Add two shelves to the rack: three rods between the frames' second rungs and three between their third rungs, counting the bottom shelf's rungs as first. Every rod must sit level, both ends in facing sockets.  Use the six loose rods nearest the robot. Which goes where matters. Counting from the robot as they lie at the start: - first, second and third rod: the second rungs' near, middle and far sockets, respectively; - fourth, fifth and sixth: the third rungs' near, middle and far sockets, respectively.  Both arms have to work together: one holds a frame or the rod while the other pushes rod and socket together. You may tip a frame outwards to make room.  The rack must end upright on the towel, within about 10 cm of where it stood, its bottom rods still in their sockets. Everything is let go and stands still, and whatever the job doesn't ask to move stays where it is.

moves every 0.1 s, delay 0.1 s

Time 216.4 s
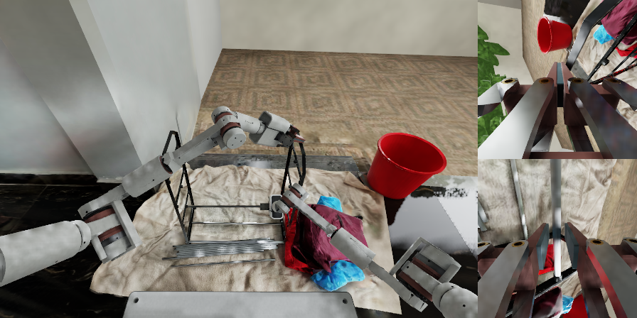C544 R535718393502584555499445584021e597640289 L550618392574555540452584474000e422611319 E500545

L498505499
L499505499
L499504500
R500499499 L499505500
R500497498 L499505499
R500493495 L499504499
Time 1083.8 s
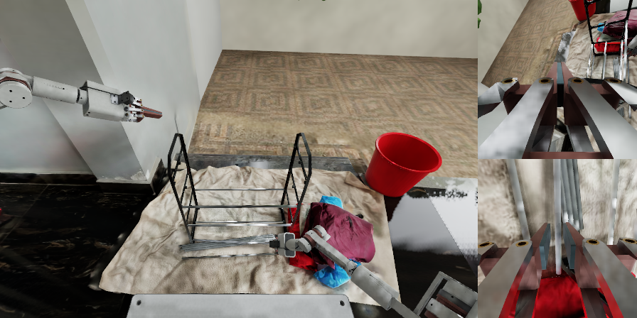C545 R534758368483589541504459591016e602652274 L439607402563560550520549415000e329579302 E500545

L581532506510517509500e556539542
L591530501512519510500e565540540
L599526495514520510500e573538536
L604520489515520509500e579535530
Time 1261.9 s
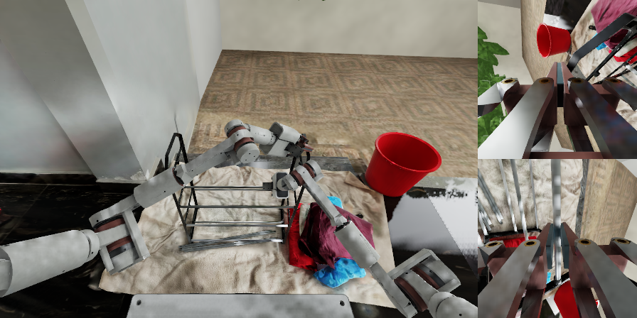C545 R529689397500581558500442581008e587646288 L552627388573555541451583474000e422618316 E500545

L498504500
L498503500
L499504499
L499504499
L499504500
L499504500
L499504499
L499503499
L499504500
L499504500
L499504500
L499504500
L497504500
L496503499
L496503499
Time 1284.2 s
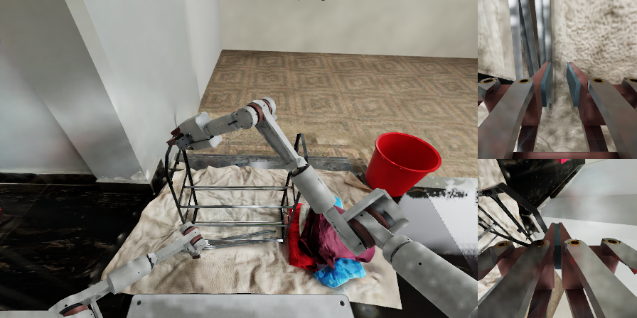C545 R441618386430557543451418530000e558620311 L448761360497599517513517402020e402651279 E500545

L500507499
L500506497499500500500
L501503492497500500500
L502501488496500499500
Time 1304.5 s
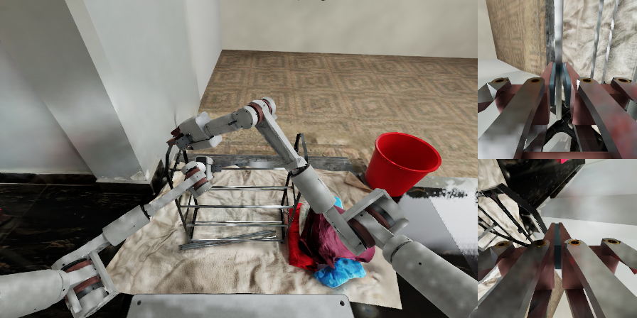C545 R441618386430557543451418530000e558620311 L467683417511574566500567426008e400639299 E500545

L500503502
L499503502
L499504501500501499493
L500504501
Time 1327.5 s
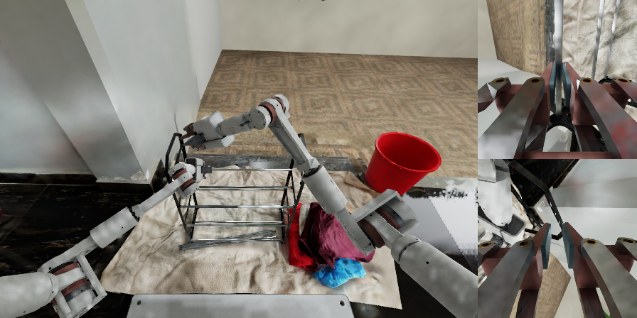C545 R453619388436560549453420537015e565622311 L458686418512574566500567426008e393639297 E500545

R514500499500504500500e503507494
R514501500499504500500e502507494
R514501499499504500500
R512501499
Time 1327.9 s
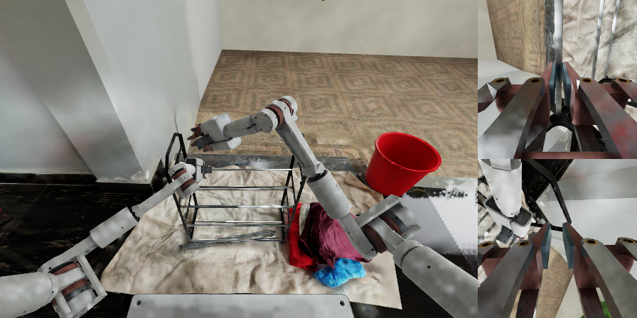C545 R459619388439560552455420540015e566625310 L458686418512574566500567426008e393639297 E500545

R512501499499503499500
R514501500499504499500
R514500499500504500500
R514501499499504500500
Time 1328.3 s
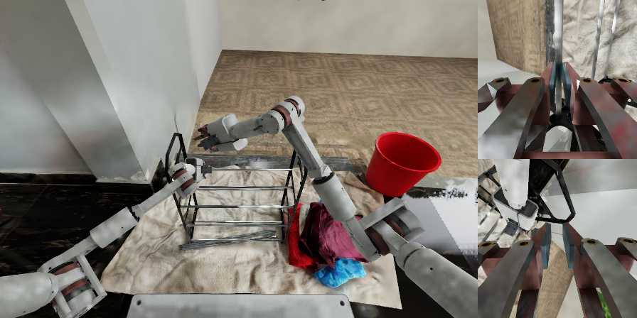C545 R464619388442561555457421543015e568626309 L458686418512574566500567426008e393639297 E500545

R514501499499503499500
R514501499499504499500
R514501499499504499500
R511501499500503500500
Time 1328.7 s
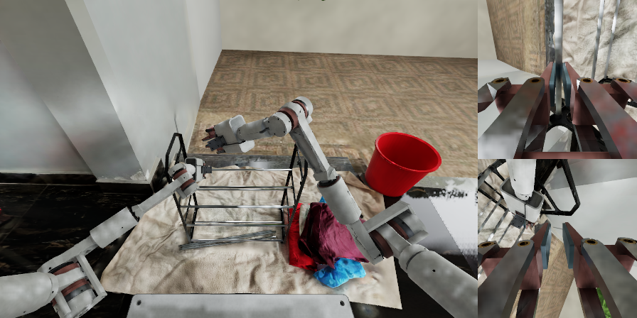C545 R470620387446563557458422547015e570627308 L458686418512574566500567426008e393639297 E500545

R512502500500503500516
R514504500499504499516
R514503501499505499510
R513503500499504499500
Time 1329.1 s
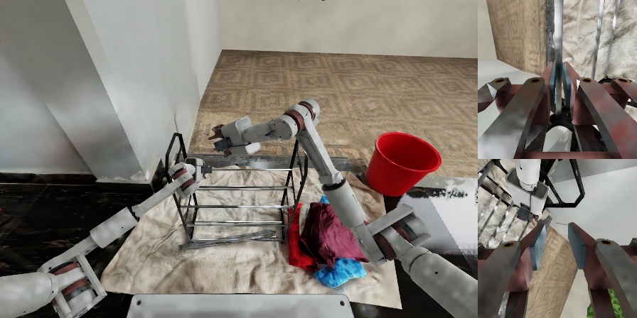C545 R476621387450563559461423550030e572629308 L458686418512574566500567426008e393639297 E500545

R514504500499504499500
R514504501499504500500
R514503500500504500500
R510502500500503499500
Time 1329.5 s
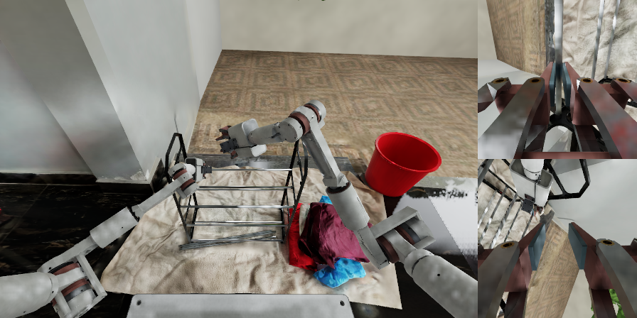C545 R481622387454564562463423552030e574630307 L458686418512574566500567426008e393639297 E500545

R509505501499503499500e498504495
R511506502499505500500e499505494
R512507502499505500500
R512507502499504499500
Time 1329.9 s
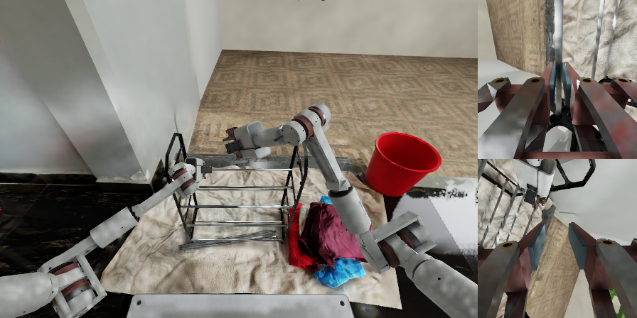C545 R486624388458565564466424556030e574632305 L458686418512574566500567426008e393639297 E500545

R512508502499505499500
R512508502499505499500
R512507502499504499500
R510506502499503500500
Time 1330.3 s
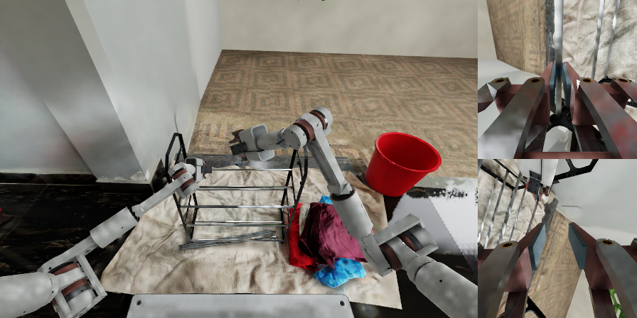C545 R491627389464567565469425559030e575633304 L458686418512574566500567426008e393639297 E500545

R510506502499504500500
R511507502499505499500
R512508502500505499500
R512508502500505499500
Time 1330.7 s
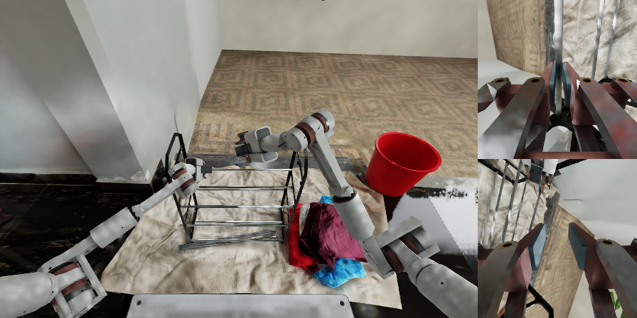C545 R496630390469567567472426562030e576634303 L458686418512574566500567426008e393639297 E500545

R512508502499504499500
R512507502499504499500
R512508502499505500500
R510506502499504500500
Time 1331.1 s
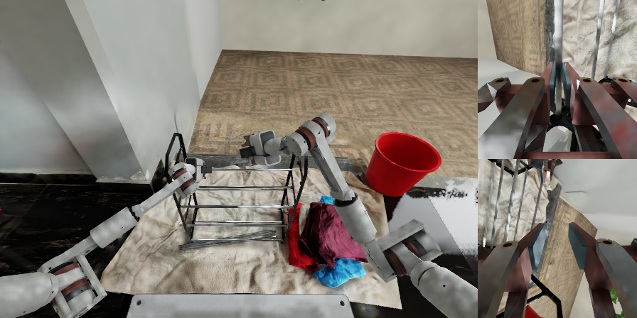C545 R501633391474569568476427564030e578635302 L458686418512574566500567426008e393639297 E500545

R510506502499504499500
R511507502499505499500
R512508502499505499500
R512508502499504499500
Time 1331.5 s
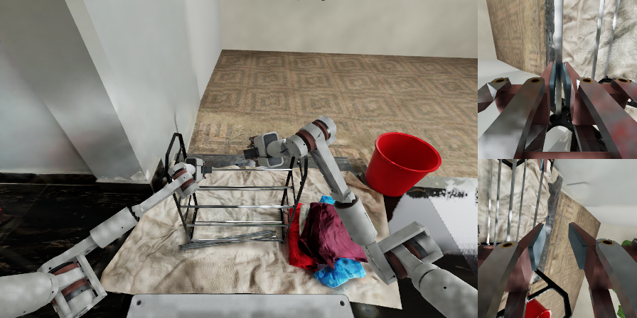C545 R506635392479570569480428567030e578636301 L458686418512574566500567426008e393639297 E500545

R512508502499504500500
R512508502499505500500
R512508502499505499500
R510506502499504499500
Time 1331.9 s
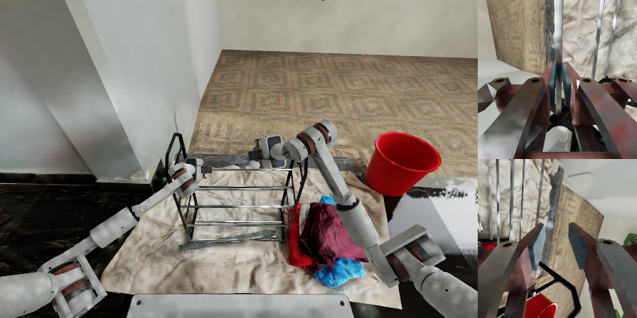C545 R510638393484570569484429569030e579637300 L458686418512574566500567426008e393639297 E500545

R509507502499504499500
R510509503499504499500
R511509503499504500500
R511509503500504500500
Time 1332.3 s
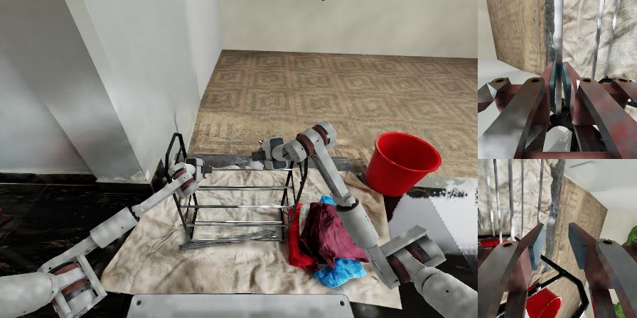C545 R515642394489572569487430571030e580638299 L458686418512574566500567426008e393639297 E500545

R511510503499504499500
R511510502499504499500
R509507502499504499500
R507510503499503499500
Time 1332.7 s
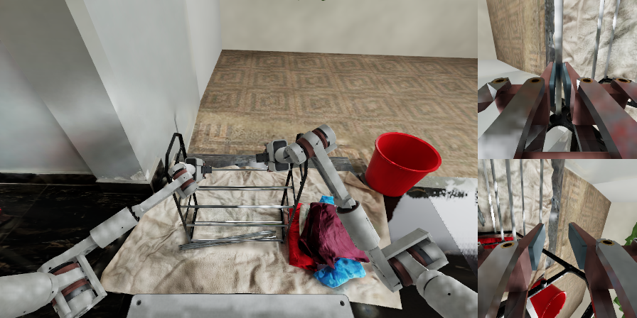C545 R519646395494573568491431572030e581639298 L458686418512574566500567426008e393639297 E500545

R506512505
R506513505500502500500
R506513505
R505513504499502500500
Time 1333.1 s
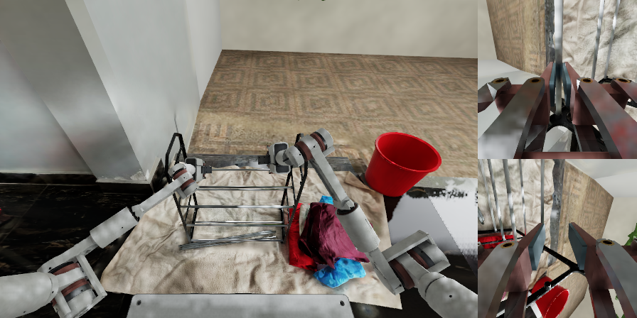C545 R521650397496573569493431572030e582639297 L458686418512574566500567426008e393639297 E500545

R505510503
R503510504500502500500
R503512505
R503514505499501499500
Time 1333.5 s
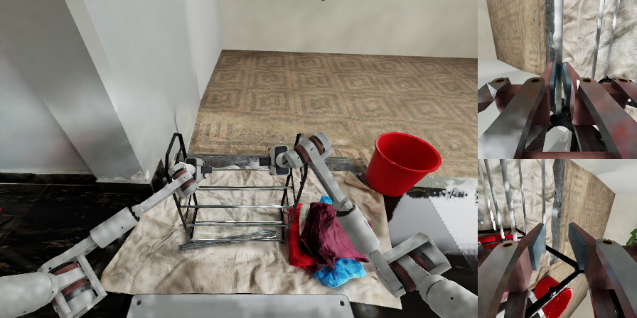C545 R523655399498573568495432573030e582640296 L458686418512574566500567426008e393639297 E500545

R504513505
R503513505500501500500
R502510504
R503511503499501500500
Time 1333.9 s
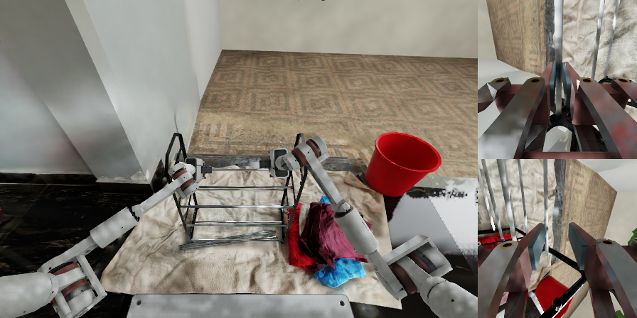C545 R524660401499573568495432573030e583641295 L458686418512574566500567426008e393639297 E500545

R503512505500502500500
R503512505
R503512504499501499500
R503510504
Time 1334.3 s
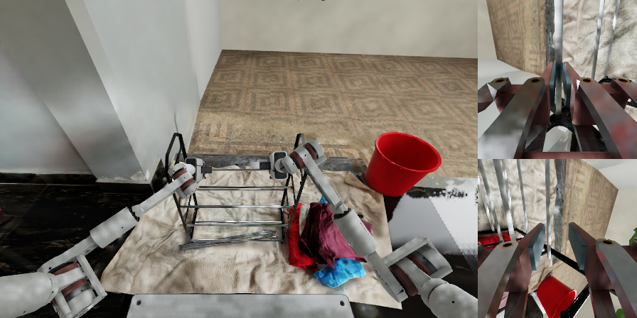C545 R526665403501574567496433574030e583642294 L458686418512574566500567426008e393639297 E500545

R502509503
R502507503
R502507503500501500500
R502507502
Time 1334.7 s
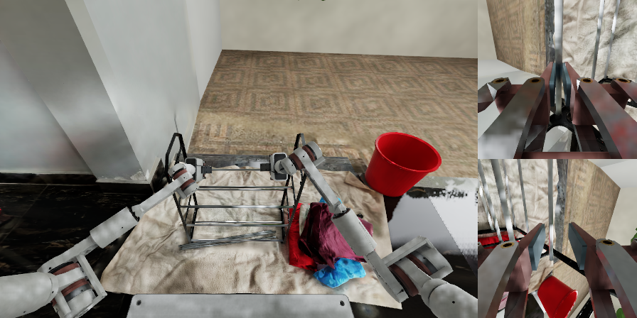C545 R526668405502574568497432574030e583642294 L458686418512574566500567426008e393639297 E500545

R501506502
R501506502500501500500
R501505502
R501505502
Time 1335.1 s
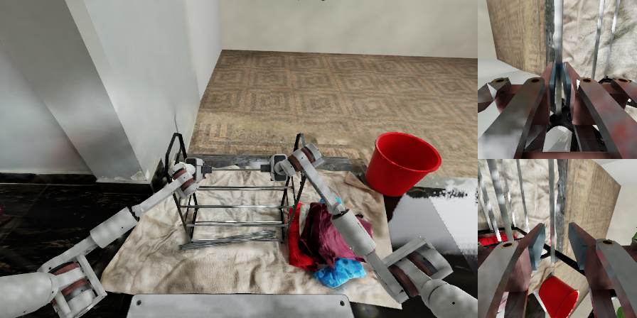C545 R527670406502574568498432574030e583642294 L458686418512574566500567426008e393639297 E500545

R501505501
R501504501
R501504501499501500500
R501504502
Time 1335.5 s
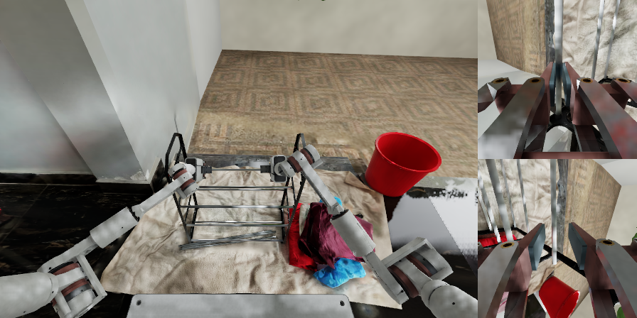C545 R528672406503574567498433574030e583642293 L458686418512574566500567426008e393639297 E500545

R501503502
R501503501
R501504501
R501504502
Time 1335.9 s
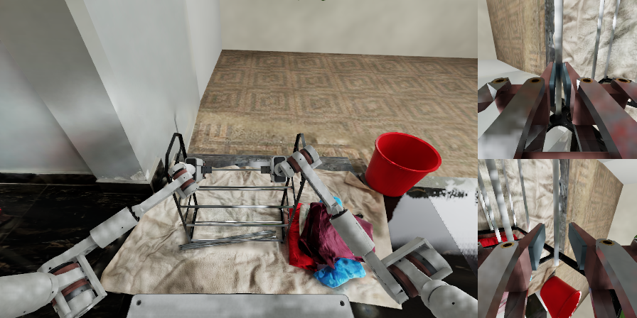C545 R528673407503574567498433574030e583642294 L458686418512574566500567426008e393639297 E500545

R501504502
R501504501500501500500
R501503501
hold
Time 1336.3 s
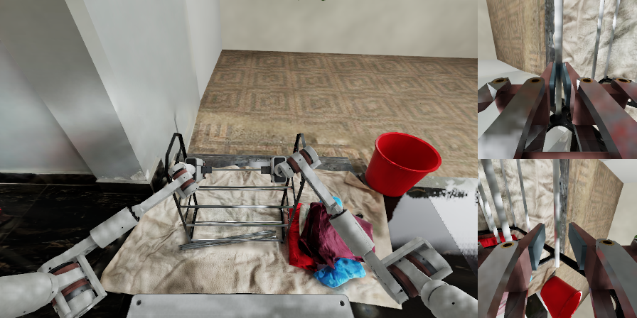C545 R528675408504574567499433574030e583642294 L458686418512574566500567426008e393639297 E500545

hold
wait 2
R500503502500500500491
R501506505500500500491
R502507506500500500493
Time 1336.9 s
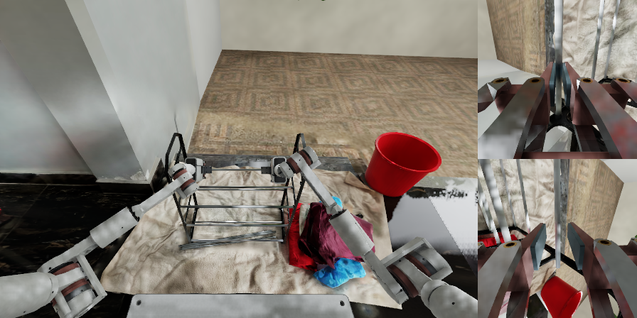C545 R529676409504574567499433574022e583642294 L458686418512574566500567426008e393639297 E500545

R502506505
R501505505
R500504504
R500503503
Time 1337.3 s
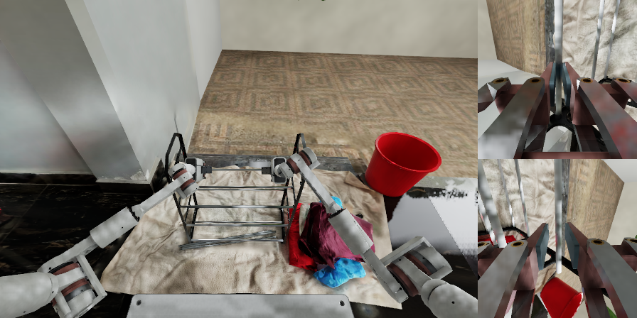C545 R529679411504574567499433574021e583642294 L458686418512574566500567426008e393639297 E500545

R501503503
R501503503
R500503503
R500503503
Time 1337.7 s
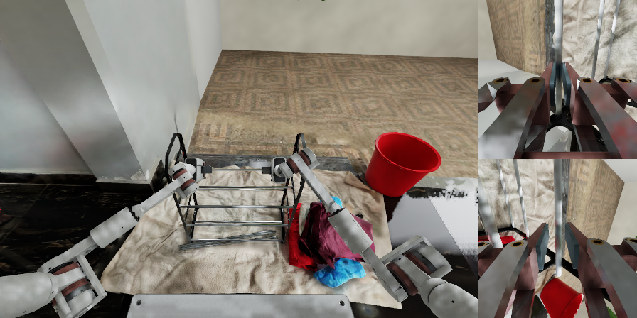C545 R529680412504574567499433574021e583641294 L458686418512574566500567426008e393639297 E500545

R501503503
R501503503
R500503502
R500503502
